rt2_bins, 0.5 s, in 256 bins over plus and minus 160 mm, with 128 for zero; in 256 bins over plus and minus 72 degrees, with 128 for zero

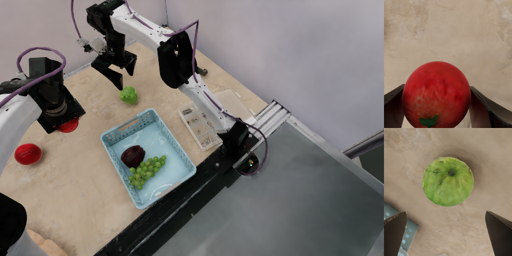R 465 -163 113, 10 32 -94, 54 -81 -22, 88. L 413 83 135, 57 14 -81, 6 -99 -12, 62. Camera -105 -5 689, 36 -32 -88, -66 -75 0

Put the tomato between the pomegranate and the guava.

0 128 128 128 128 128 128 3 153 148 67 128 129 128 120
